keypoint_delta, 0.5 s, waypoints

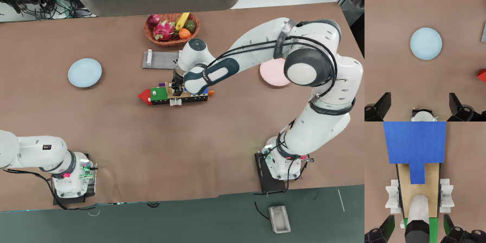R -50 1009 552, -31 95 -3, 8 -1 -100, 74. L -549 598 644, -7 100 -7, 99 7 10, 85. Camera 1121, 0 94 34, 100 1 0

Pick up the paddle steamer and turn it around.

R500500501505498429493499571
